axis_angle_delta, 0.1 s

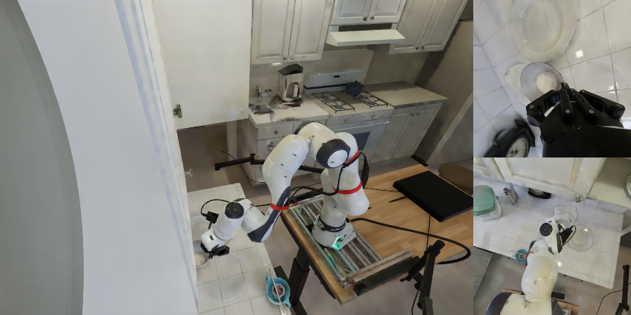R 603 -56 84, 28 -15 -95, -85 42 -32, 5. Camera 693 495 1043, -29 -74 -60, -93 36 0

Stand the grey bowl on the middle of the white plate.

position: -2.5 -7.7 0.6; rotation: 0.39 0.04 -0.92 1.6; gripper: 0.1
